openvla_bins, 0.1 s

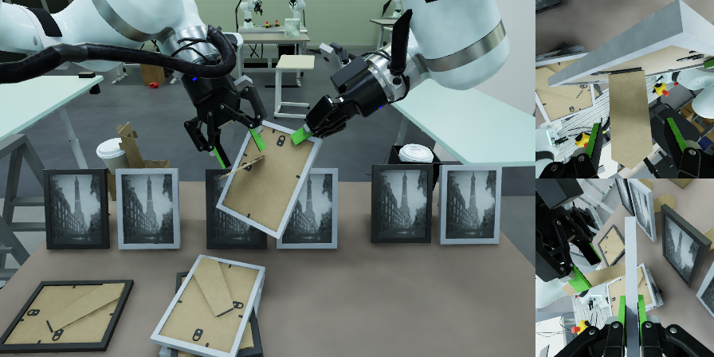R 62 -76 584, -80 54 25, 38 13 92, 14. L -43 -39 544, 45 89 11, 86 -38 -35, 72. Camera 565, 0 -84 -54

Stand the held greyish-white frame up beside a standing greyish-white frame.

132 129 128 125 131 126 0 123 122 122 128 128 128 204
